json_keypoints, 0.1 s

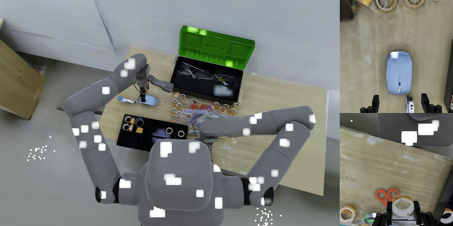R 231 -120 70, 0 0 -100, -4 100 0, 34. L 495 178 99, 1 0 -100, -98 19 -1, 69. Camera -9 24 1211, 33 2 -94, 1 -100 -2
{"right": {"points": [231.0, -120.2, 190.2, 231.8, -146.7, 70.1, 229.9, -93.2, 70.3]}, "left": {"points": [493.9, 177.8, 219.5, 451.0, 185.9, 99.2, 538.3, 169.3, 99.8]}}

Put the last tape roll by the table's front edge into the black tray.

{"right": {"points": [241.9, -85.2, 191.2, 242.1, -104.9, 71.1, 241.6, -64.7, 71.2]}, "left": {"points": [493.8, 177.7, 219.5, 450.4, 186.1, 99.2, 538.8, 169.2, 99.8]}}
